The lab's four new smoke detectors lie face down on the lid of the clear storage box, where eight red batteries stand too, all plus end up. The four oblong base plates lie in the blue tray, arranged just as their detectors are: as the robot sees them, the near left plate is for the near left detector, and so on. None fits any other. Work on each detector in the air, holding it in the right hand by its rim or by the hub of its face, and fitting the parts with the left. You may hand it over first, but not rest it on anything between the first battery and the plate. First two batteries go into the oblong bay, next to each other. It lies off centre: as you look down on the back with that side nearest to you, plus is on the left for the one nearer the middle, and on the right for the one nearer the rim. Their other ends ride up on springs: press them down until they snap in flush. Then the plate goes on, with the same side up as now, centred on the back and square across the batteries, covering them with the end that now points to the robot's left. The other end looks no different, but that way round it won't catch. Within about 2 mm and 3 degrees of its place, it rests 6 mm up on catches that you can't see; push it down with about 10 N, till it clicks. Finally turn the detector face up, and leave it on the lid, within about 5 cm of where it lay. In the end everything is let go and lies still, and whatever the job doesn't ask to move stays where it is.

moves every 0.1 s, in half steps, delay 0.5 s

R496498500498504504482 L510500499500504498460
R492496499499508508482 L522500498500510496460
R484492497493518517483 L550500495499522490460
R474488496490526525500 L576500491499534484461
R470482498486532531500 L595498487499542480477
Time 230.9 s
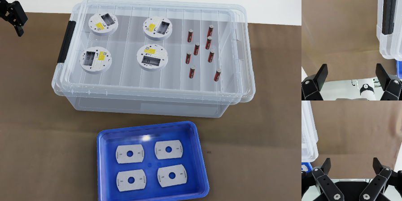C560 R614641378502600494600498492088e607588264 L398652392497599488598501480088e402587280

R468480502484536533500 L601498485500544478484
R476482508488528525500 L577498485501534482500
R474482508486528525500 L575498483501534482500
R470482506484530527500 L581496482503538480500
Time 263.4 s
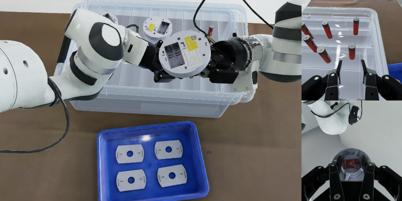C560 R514613334424455452558489419046e601589269 L523676376581559500499501400036e416590284

R498500506 L496490498
R498500504 L496490498
R498500504 L496490496
R498500504 L496492496
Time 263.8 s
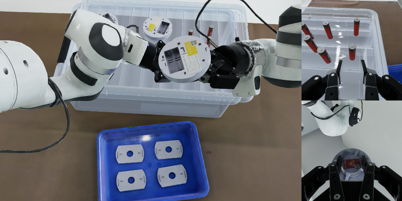C560 R514613332423456454556488418046e602588266 L523676376581558500500500400036e416590284

R498500506 L498494496
R498500506 L498498496
R498500506 L498502496
R498500506 L498502496
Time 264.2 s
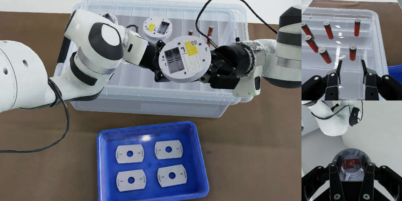C560 R514613332423456454556488418045e602588266 L523675376581558500501499400036e416590283

R498500506 L498504498
R498500504
hold
hold
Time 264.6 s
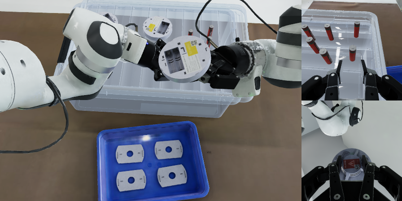C560 R514613332423456454556488418045e602588266 L523674376582558500500499400036e416590283

hold
hold
R502498496
R502500496
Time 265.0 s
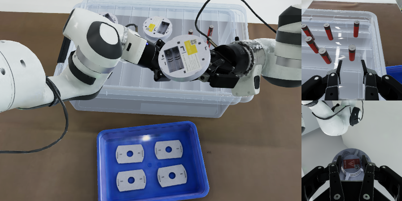C560 R514613333423456454556488418045e601588267 L523674376582558500500499400036e416590283

R502500496 L506502500
R502500496 L510506499
L520512501
L528520502
L532524506
L535528510
L533528514
L531526516
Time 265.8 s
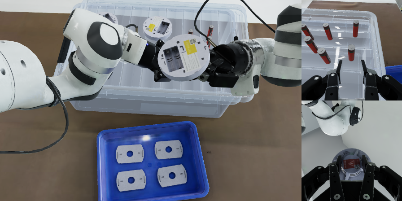C560 R514613333424456453557488419045e601589267 L523675375582558499500499400036e416590283

L527522518502498500492
L525516520502498500492
L523512520502500498492
L521510521
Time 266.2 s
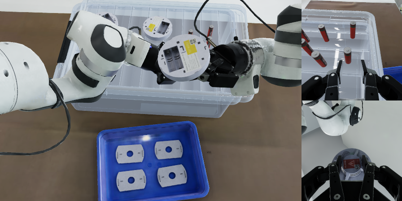C560 R514613333424455453557488419045e601589267 L525676373581558499499499400036e417590283

L521510521
L521510521
L519510519
L515510515
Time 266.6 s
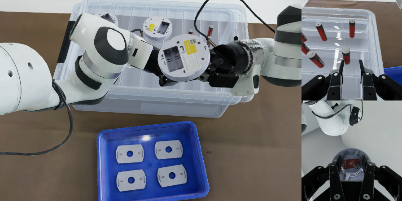C560 R514613333424455453557488419045e601589267 L526677373581558499500498400028e417590284

L509506511
L502500506
L496496502
L494494498
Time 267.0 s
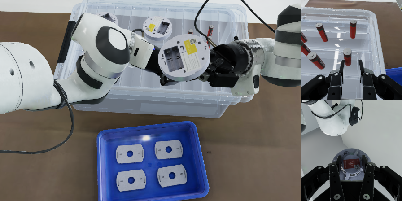C560 R514613333424455453557488419045e601589267 L528678374581558499500498400028e417591285

L496496494502500502472
L496496494502500502472
L496496494500500502473
L494496494500498500486
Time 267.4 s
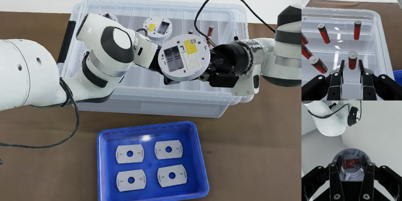C560 R514613333424455453557488419045e601589267 L530679376582558499500499400028e419592288

L494496494500498500486
L494496494500500500487
L494498494
L494500494
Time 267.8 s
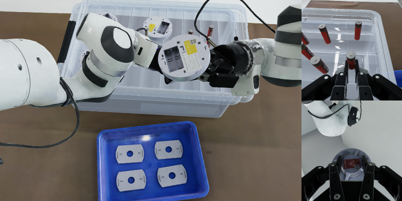C560 R514613333424455453557487419045e601589267 L530679376582558499499499400013e419592288

L493502492
L496504494
L498494496
L500484498
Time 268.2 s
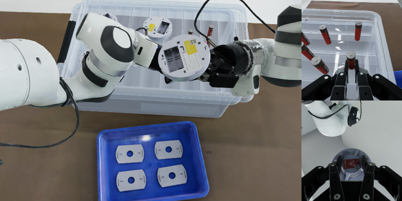C560 R514613333424455453557487419045e601589267 L530678376582557500500500400013e419592288

L498462498500500500490
L496444498500500502490
L478434494507502508490
L457430491513506513490
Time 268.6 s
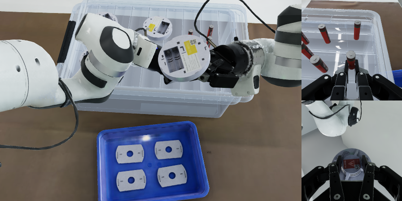C560 R514613333424456453557487419045e601589267 L529679376582558500500500400013e418592287

L434436478522510523490
L415442466528512530490
L412444448533512536490
L415440432535512538490
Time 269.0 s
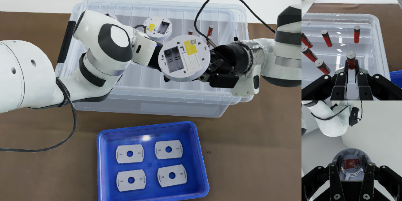C560 R514613333424456453557487419045e601589267 L529673376582557501500503400013e417590283

L420436419535514538490
L424436415535514540490
L426436415535514540490
L428438417535514540490
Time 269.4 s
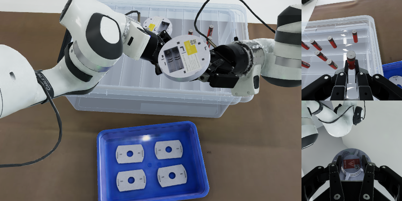C560 R514613333424456453557487419045e601589267 L520662374576565506492518402013e414587271

L428438419535512542490
L428440421535512542490
L429438423535512542490
L427438425537512542490
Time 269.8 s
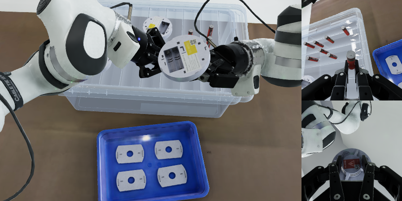C560 R514613333424456453557487419045e601589267 L511652364566574513481534408013e410585255

L427438429537512542490
L427438431539512541490
L429436431541514543490
L429434431541516543490
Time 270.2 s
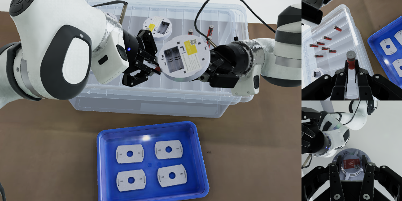C560 R514613333424456453557488419045e601589267 L502641351555581522465546418013e406588235

L446428442541516543490
L461422455541516541490
L491410479541516543490
L514400497539516543490
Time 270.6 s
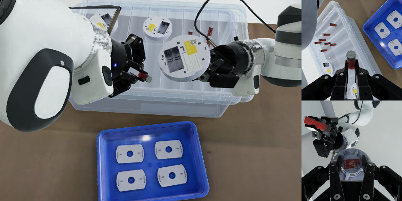C560 R514613333424456453557488419045e601589267 L493629340542584533450552431013e402594219

L537398513537514544490
L550402527537514544490
L563430538535512546490
L569456545529512544490
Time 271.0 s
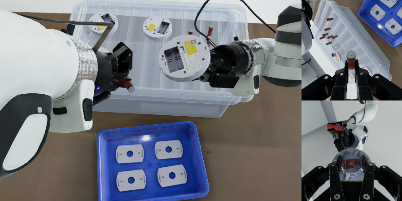C560 R514613333424456453557488419045e601589267 L485618330531582548434555448013e399602207

L561474546522508535490
L557482546518506529490
L551484543518506523490
L547486539515506521490
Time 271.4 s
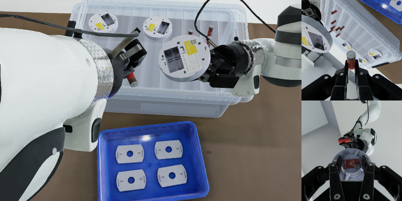C560 R514613333424456453557488419045e601589267 L489604327521576562420550466013e401603205

L543486535513506519490
L538486533513504517490
L532484532511502513490
L532484532511502511490
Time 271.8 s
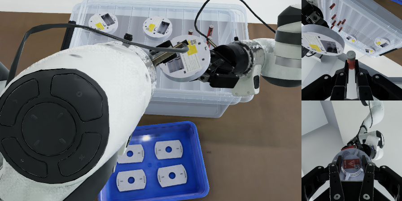C560 R514613333424456453557487419045e601589267 L496602329512571570412539475013e408601208

L532484532511502511490
L534484532511504511490
L530484530509504509490
L526484528507502508490
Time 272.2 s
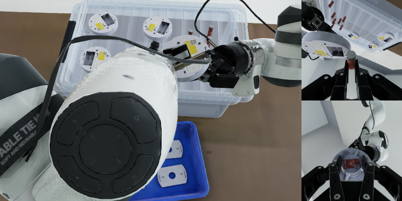C560 R514613333424456453557487419045e601589267 L501603331508568573408533480013e411601209

L520484529504500506490
L520482527
L518484527
L518484527
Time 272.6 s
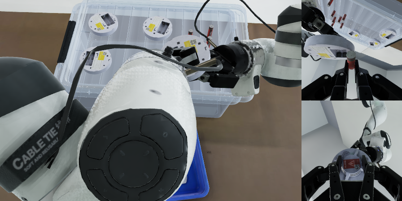C560 R514613333424456453557487419045e601589267 L503603331506565576406530482013e412601209

L516488523
L513492517
L509496507
hold
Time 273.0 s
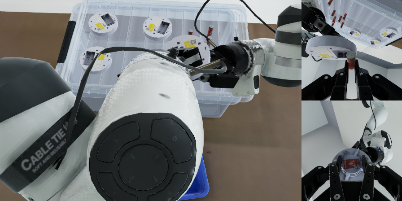C560 R514613333424456453557487419045e601589267 L504602332506564576406529483013e413600210

L498502494
L495502492
L493502492
L493502492
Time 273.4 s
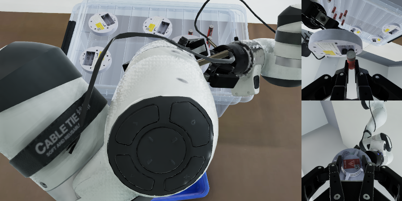C560 R514613333424456453557488419045e601589267 L506601335505564577405527484013e415599213

L494502494
L492502495
L492502495
L492502495
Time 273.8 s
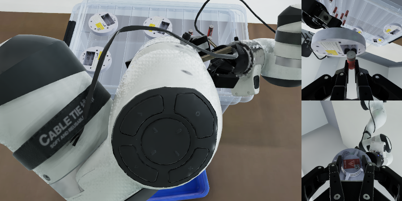C560 R514613333424456453557488419045e601589267 L507600336505564577405528483013e415598214

L492502495
L494500496
L494502498
L494502500
L496502502
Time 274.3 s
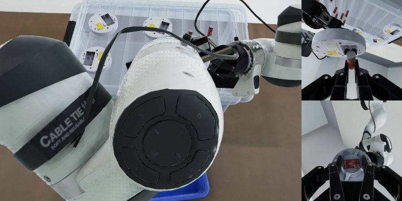C560 R514613333424456453557488419045e601589267 L507601335505564577406528483013e415598214

hold
hold
hold
hold
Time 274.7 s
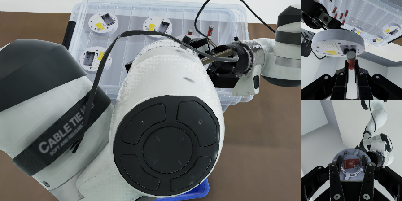C560 R514613333424456453557488419045e601589267 L506600335505564577406528483013e415598213

hold
L502508506
L503516512
L505520512
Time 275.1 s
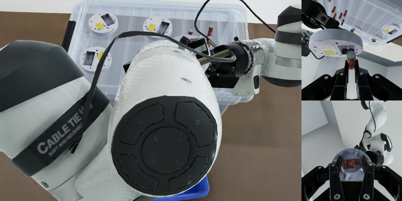C560 R514613333424456453557488419045e601589267 L505601335504564577406528482013e415599213

L509520509
L510516503
L512512501
L512510497
L512508493
L509508491
L509506491
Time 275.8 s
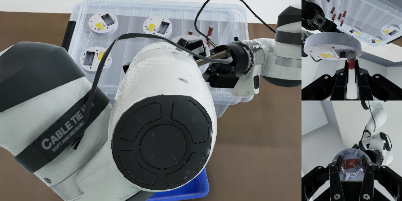C560 R514613333423456453557487419045e601589267 L505603336504564577405527482013e415599213

L508506493
L506506496
L504506498
L504506498
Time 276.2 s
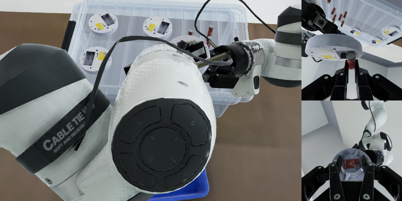C560 R514614333423456453557487419045e601589267 L506604336505564577406528483013e414599213

L504506498500498502514
L504506498500500502513
L504506498498500500513
L502502500498500500505
L498496504
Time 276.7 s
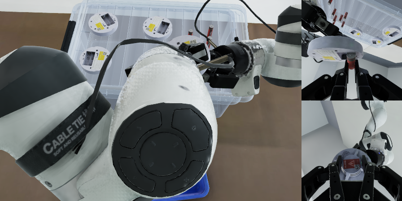C560 R514613333423456453557488419045e601588267 L506604335505564577406528483013e414599213

L498494504
L498494504
L498494504
L498494502
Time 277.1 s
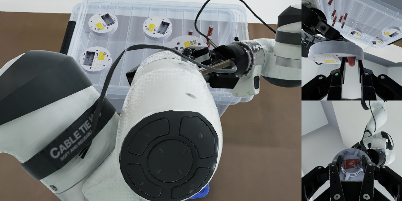C560 R514613333423456453557488419045e601588267 L507605334505564577405527483026e414599213

L500494502
L502496500
L500486500
L496478502
L495476512
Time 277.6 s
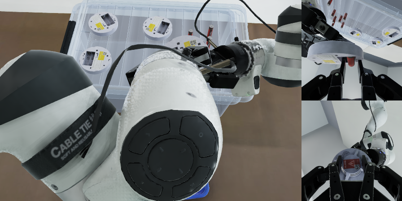C560 R514613333423456453557488419045e601588267 L507605335504564577405527483026e414599213

L496478522
L500490522
L504498522
L509506515496504504474
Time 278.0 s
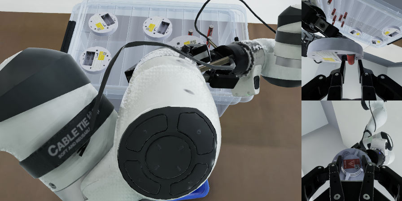C560 R514613333423456453557488419045e601588267 L506603335504564577406528482026e414599213

L513508511496506504474
L515514509496506504475
L517518509496506504491
L519524507496506502500
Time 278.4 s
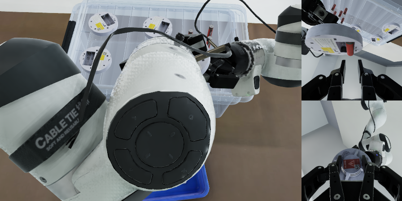C560 R514613333423456453557488419045e601588267 L504600337504563578406529481026e415599213

L521528507498506502500
L519526507498506502500
L519528507
L519530507
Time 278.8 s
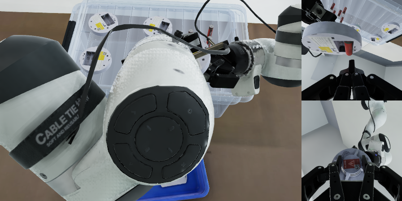C560 R514613333423456453557488419045e601588267 L504601337503563578406529480000e415598213

L519526509
L519526509
L519528507
L519528507
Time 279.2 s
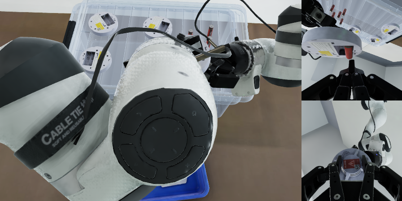C560 R514613333423456453557488419045e601588267 L504602337503564577406528481000e415598214

L519528507
L516526505
L516526505
L514526505
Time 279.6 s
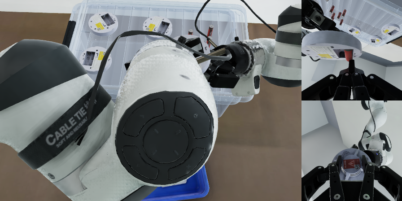C560 R514613333423456453557488419045e601588267 L505603337503564577406528481000e415598214

L512522503
R498496496 L512518501
R498494496 L510516499
R498494496 L510516499
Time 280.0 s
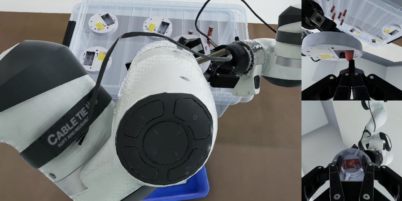C560 R514613333423456453557488419045e602588267 L505604338504563577406528482000e415598214

R498494496 L510516499
R498494496 L510516499
R498494496 L510516499
R498494496 L510516499
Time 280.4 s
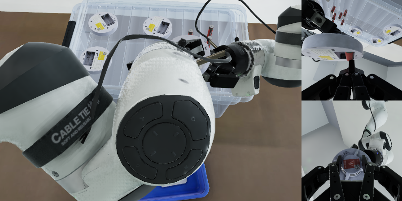C560 R515614334423455454557487419045e602589267 L506605338504563578406528483000e415598213

R498494496 L510516499
R498496496 L510514499
L510512499
L510512499
L510512499
L510512499
L510512499
L510512499
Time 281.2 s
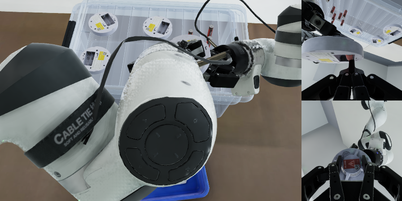C560 R514613333424455453557488419045e601589267 L506605338504563578406528483000e415598214

L510512499
L510512499
L510512499
L508512499
L506502498
L504492498
L494474494494500496500
L483456493492498495500
R504504506 L461452489485496485500
R507508512 L443454486478492477500
R509516515 L427464481472490468500
R509518517 L418474476467488462500
R509518515 L418502472465486460500
R507516514 L418528470465484458500
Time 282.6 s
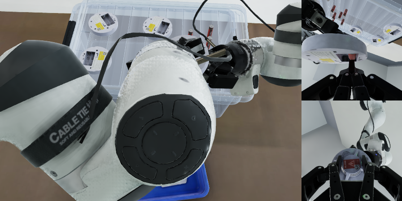C560 R513612331424456452558489419045e601588266 L505603338504563577406529482000e415598214

R503514510 L438524470476488470500
R500510506 L444536470480488473500
R498504502 L448544470482488473500
L450544471484488475500
